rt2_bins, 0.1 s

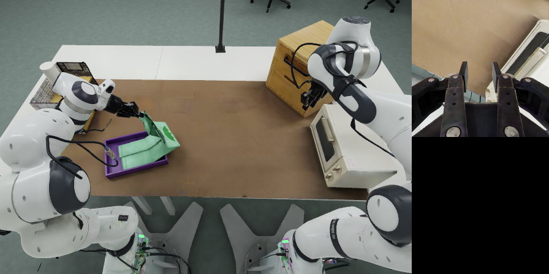R 453 -376 338, 0 0 -100, 51 -86 0, 33. L 481 342 228, 18 -63 -76, -11 -78 62, 12. Camera -165 16 1008, 56 2 -83, 3 -100 -1

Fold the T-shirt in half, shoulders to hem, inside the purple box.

0 128 128 128 128 128 128 159 126 138 124 124 126 127 255
